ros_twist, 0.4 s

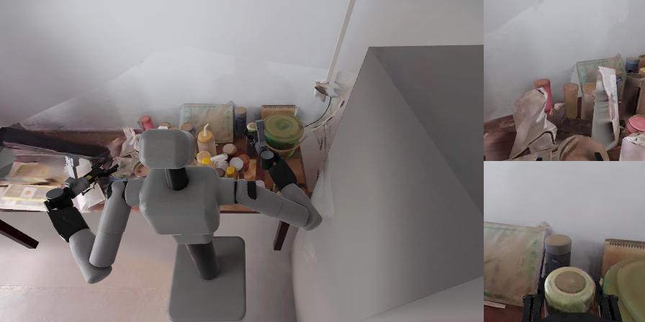R 496 -279 236, 96 22 -15, 22 -97 -1, 62. L 262 421 227, 89 -38 -26, -39 -92 2, 70. Camera -480 -213 1179, 62 0 -78, 0 -100 0

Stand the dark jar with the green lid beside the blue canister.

right_twist: {linear: {x: 0.130, y: 0.029, z: 0.000}, angular: {x: 0.00, y: -0.01, z: -0.11}}
right_gripper: {position: 0.050}
left_twist: {linear: {x: 0.000, y: 0.000, z: 0.000}, angular: {x: 0.00, y: 0.00, z: 0.00}}
left_gripper: {position: 0.070}
